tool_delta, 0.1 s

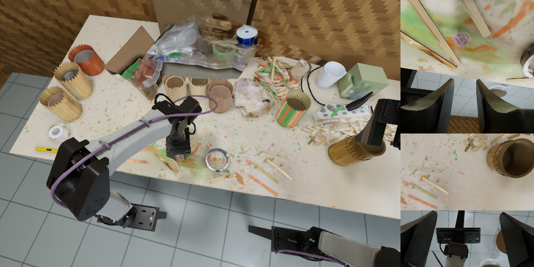R 443 437 172, 9 87 49, 98 -1 -18, 87. L -74 678 199, 0 100 0, 100 0 8, 30. Camera 747, 0 92 39, 100 0 0

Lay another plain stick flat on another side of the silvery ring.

R500500500 L513480510500499472501
